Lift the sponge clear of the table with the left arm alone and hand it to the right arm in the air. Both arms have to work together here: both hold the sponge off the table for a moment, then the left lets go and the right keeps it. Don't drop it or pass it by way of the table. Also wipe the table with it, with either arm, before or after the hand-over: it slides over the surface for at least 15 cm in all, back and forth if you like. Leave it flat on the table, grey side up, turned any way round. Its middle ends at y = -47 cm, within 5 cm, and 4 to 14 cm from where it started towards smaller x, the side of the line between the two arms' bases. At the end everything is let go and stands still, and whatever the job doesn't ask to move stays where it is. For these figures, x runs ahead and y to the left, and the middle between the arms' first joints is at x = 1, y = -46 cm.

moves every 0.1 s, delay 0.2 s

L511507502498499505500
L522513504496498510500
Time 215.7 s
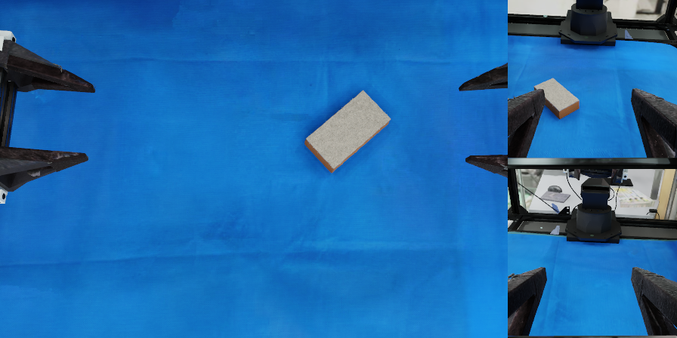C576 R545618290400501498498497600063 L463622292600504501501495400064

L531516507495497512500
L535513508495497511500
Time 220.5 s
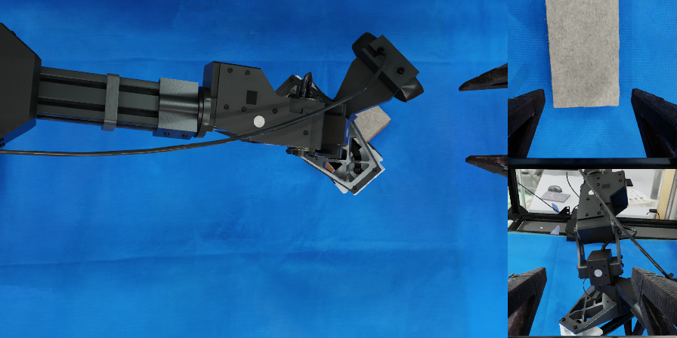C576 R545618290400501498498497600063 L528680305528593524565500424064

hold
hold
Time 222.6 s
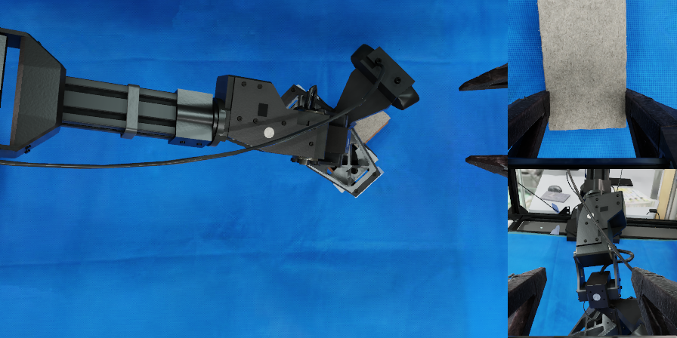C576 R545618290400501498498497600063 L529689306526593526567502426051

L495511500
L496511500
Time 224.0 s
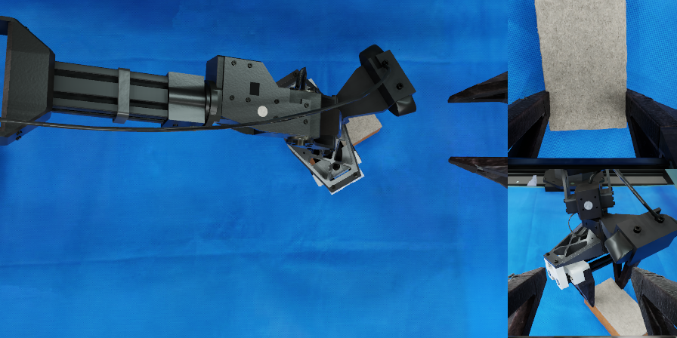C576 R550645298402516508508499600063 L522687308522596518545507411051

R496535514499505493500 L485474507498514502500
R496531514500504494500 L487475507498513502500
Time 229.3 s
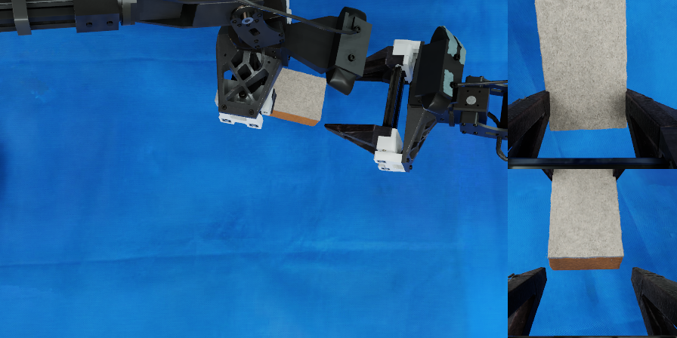C576 R519666313409536520521499598063 L501665317512599500479503402051

R487503503
R489503504
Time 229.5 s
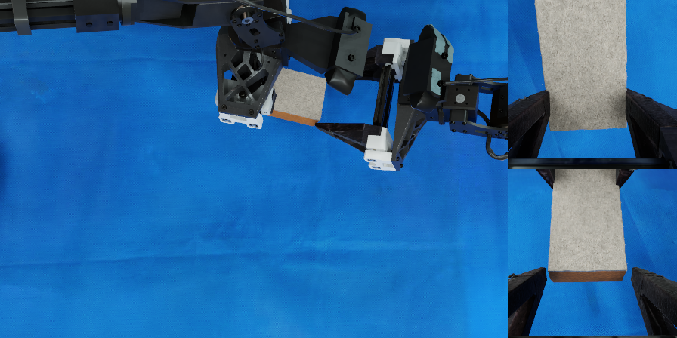C576 R516666313409536519519498598063 L501665317512599500479503402051

R493503503
R494503503
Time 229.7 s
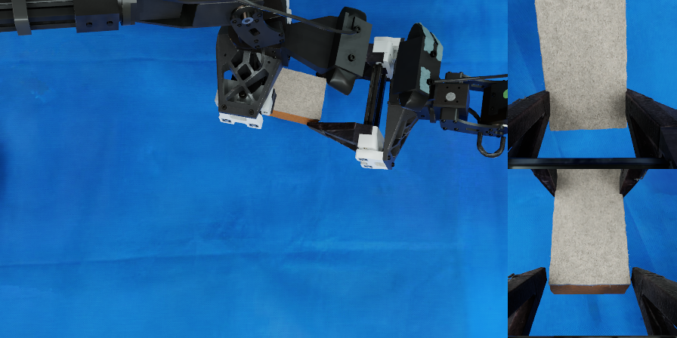C576 R514666314409537519519498598063 L501665317512599500479503402051

R493503503
R492503503
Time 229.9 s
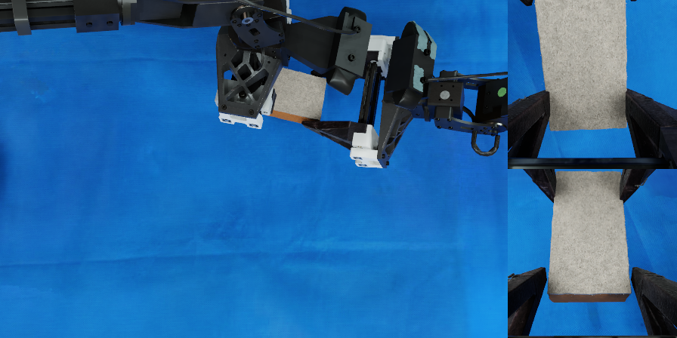C576 R513666314409537519519498598063 L501665317512599500479503402051

R492503503
R495503502
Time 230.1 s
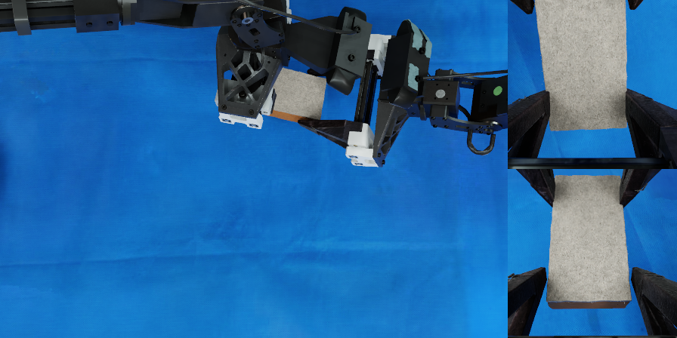C576 R512666314409537519519498598063 L501665317512599500479503402051

R498503501
R500504501
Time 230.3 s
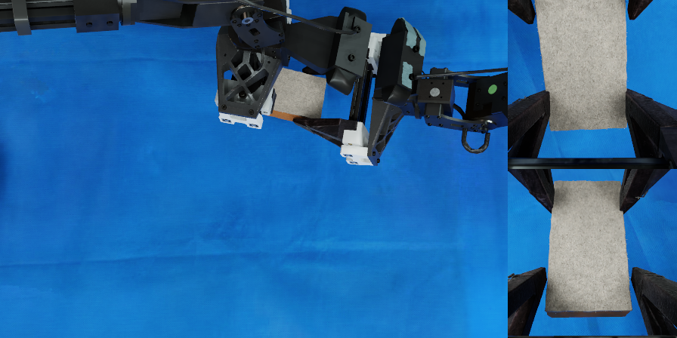C576 R511665315409537519519498598063 L501665317512599500479503402051

R500505501499500499484
R500504501499500499484
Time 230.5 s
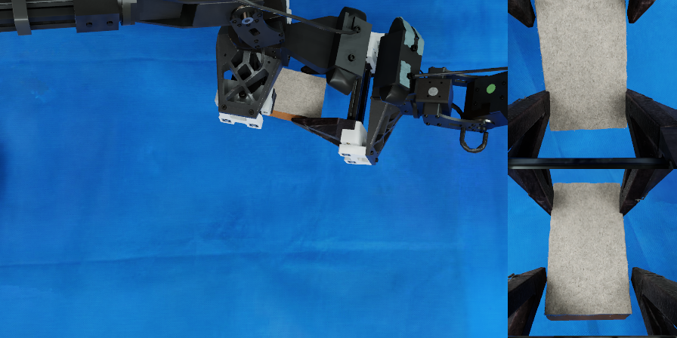C576 R510665315409537519520498598063 L501665317512599500479503402051

R500504501499500500490
R501503501499500500492
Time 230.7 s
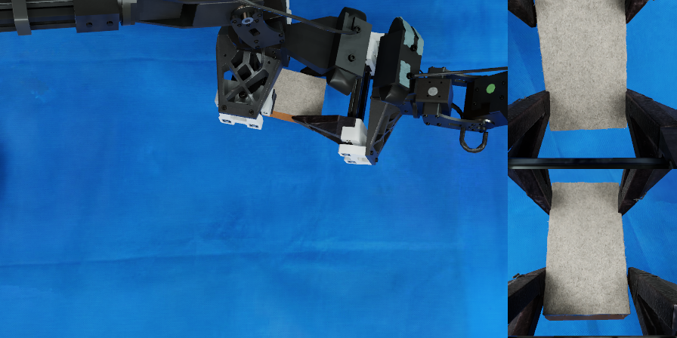C576 R510666315409537519519498598056 L501665317512599500479503402051

R501503501499500499492
R501503501500500499492
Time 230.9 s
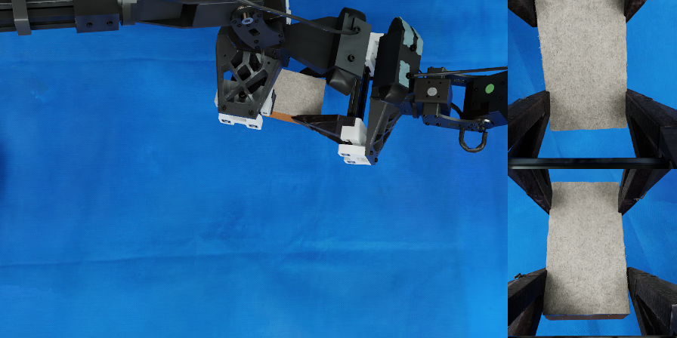C576 R510666315409537518519499598055 L501665317512599500479503402051

R501502500
hold
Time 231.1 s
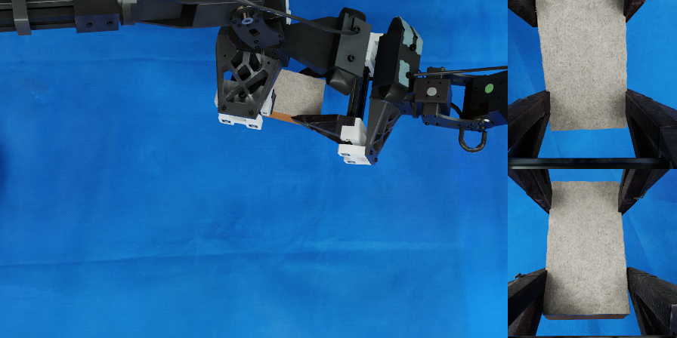C576 R510666315409537518519499598055 L501665317512599500479503402050

R501502500
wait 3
L501499500500500500513
L501499500500500500513
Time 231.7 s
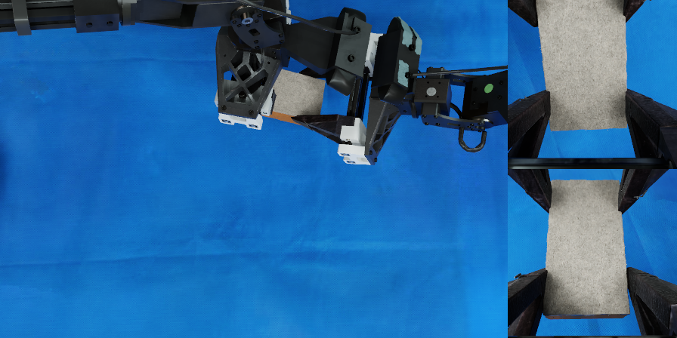C576 R510666315409537518519499598055 L501665317512599500479503402050

L500499500500500500508
hold
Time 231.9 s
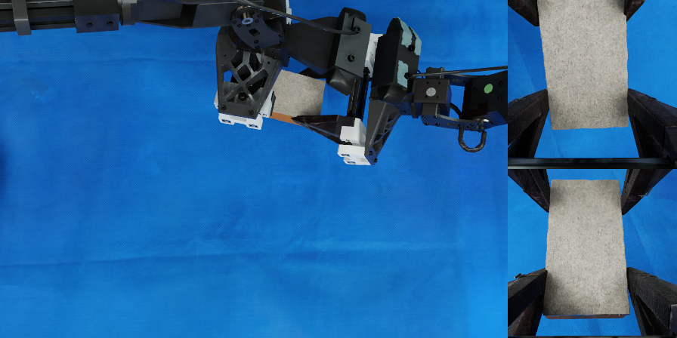C576 R510667315409538518519499598055 L501665317512599500479503402062

R500500500499500499490 L497492500
R501502500499500498490 L495485499
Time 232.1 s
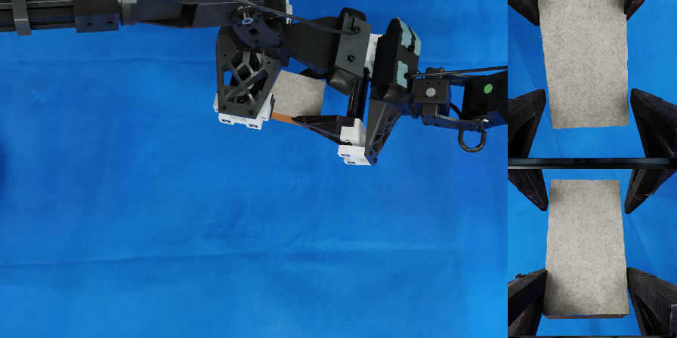C576 R510667315409538518519499598055 L501665317512599500479503402062

R501508500499500495490 L490472498
R501514501498501492490 L487463498
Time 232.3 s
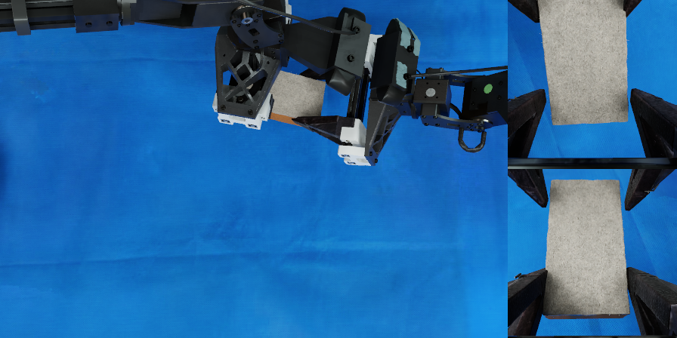C576 R511668314410539518518498598054 L500664316511599500479502402062

R500512501498501494490 L491470499
R501519500498500492490 L491473498
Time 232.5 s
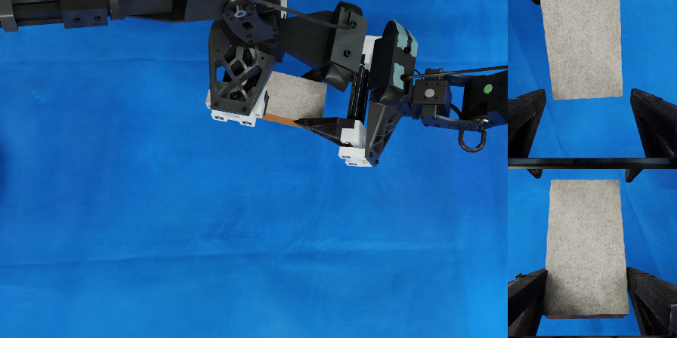C576 R511670314412544518519498598054 L498658316511599500479502402062

R502528500497500489490 L490472498
R503533500497500488490 L491474498
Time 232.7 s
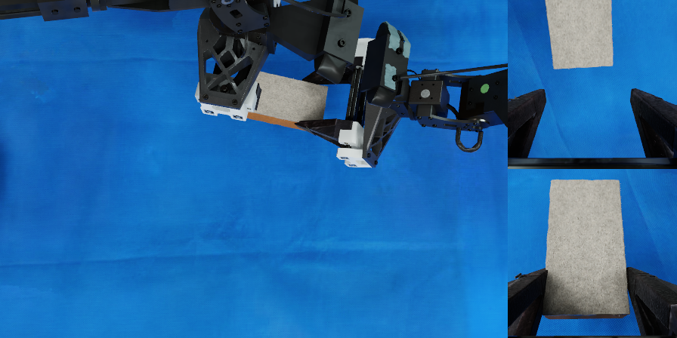C576 R512673314414548517519499598054 L496654316511599500478503402062

R503534500497501488490 L493479499
R501527501498501491490 L497488500
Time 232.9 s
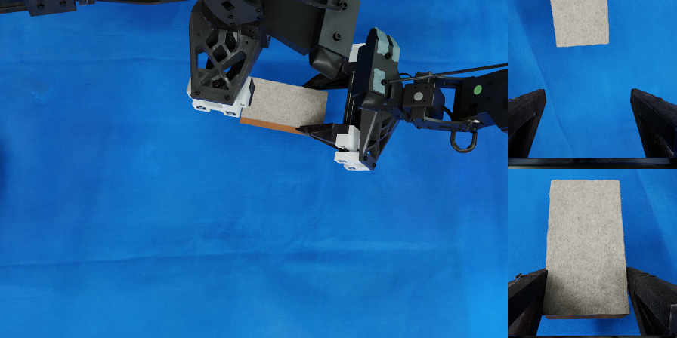C576 R513680314418555516518498598054 L494649315512599500478503402062

R500521500498500494490 L499494501
R499513499 L499497501
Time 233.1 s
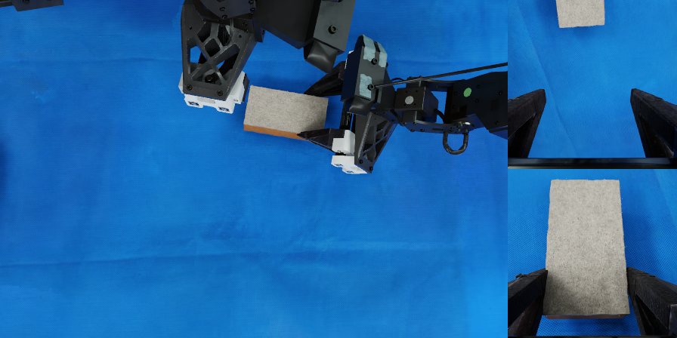C576 R514685314422561516519499598054 L494647315512599500478503402062

R499510498 L500497501
R500507485499496499490 L500498501
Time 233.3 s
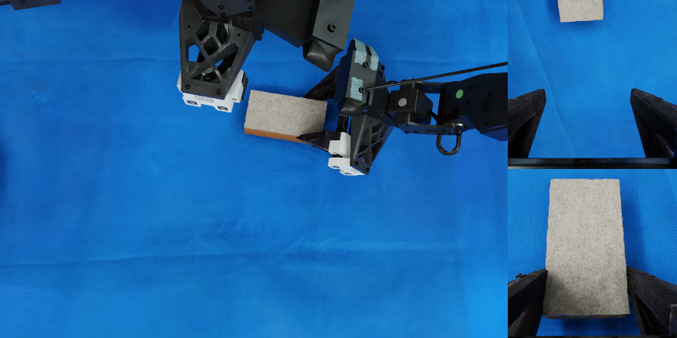C576 R513687314423562515519499598054 L494647315512599500478503402062

R499505473499493499490 L500498501
R499506459499490498490
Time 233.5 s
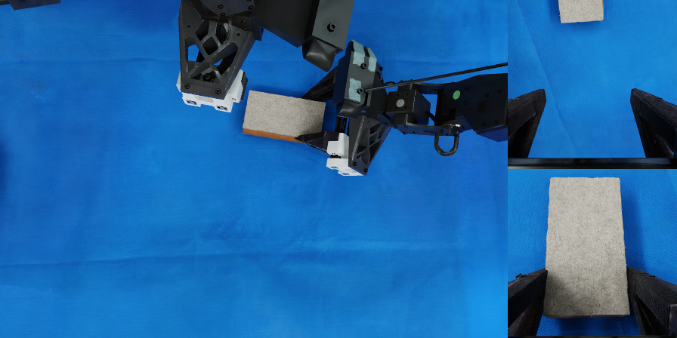C576 R513688314422561515518499598054 L494647315512599500478503402062

R499507448499487498490
R501507447499487497490
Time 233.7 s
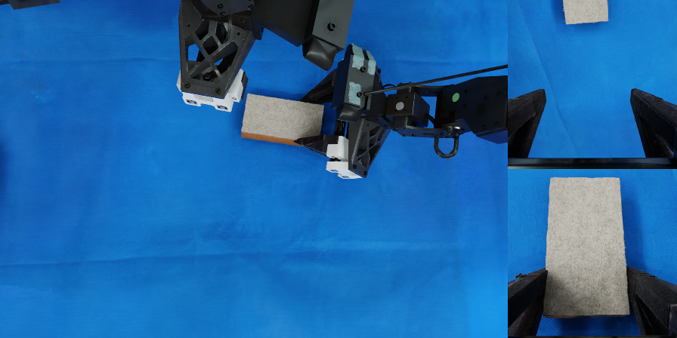C576 R512687310421560512515499599054 L494646315512599500478503402062

R503508447500486497490
R503508448500486497490
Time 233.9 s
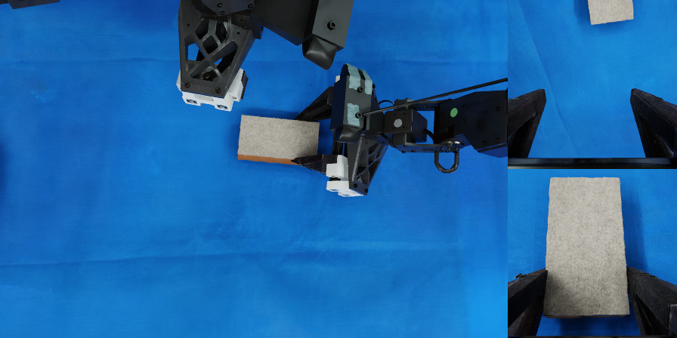C576 R511687302420560507508499600054 L494646315512599500479503402062

R503508448500486497490
R503508449500487497490
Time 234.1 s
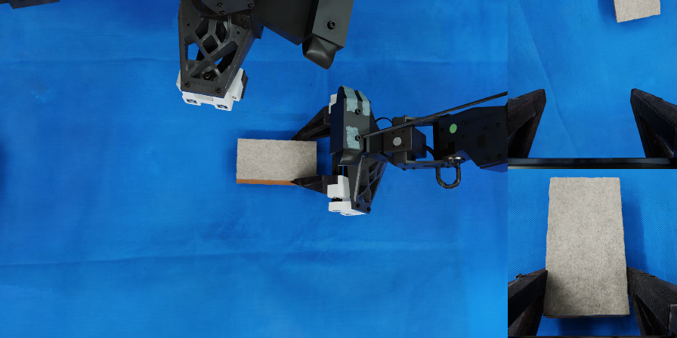C576 R510687295420560502502499600054 L494646315512599500479503402062

R502508447500486497490
R502508448500486497490
